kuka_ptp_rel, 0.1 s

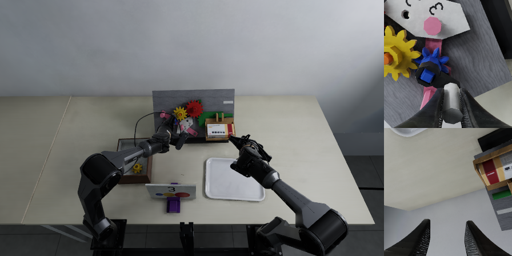R joints 44 72 -49 -46 51 -90, 306 -239 230, 69 -21 -70, 44 88 17, 37. L joints -41 107 -66 68 32 25, 429 107 148, 76 5 -65, -59 47 -66, 17. Camera -168 -41 1030, 56 3 -83, 4 -100 -1

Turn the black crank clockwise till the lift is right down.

R: GRIP(37.9)
L: PTP_REL {A1 0.24, A2 0.27, A3 -1.56, A4 -1.84, A5 0.43, A6 2.33}
L: GRIP(0.0)
